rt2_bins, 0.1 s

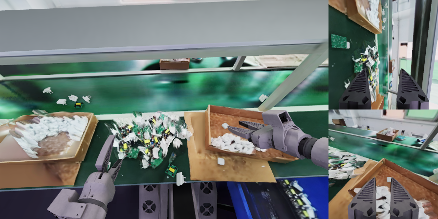R 500 -243 134, 65 27 -71, 41 -91 3, 54. L 365 263 182, 93 0 -38, 38 1 93, 119. Camera 212 67 646, 60 3 -80, 2 -100 -2

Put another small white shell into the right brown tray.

0 109 134 130 130 123 115 135 128 128 128 128 128 128 2
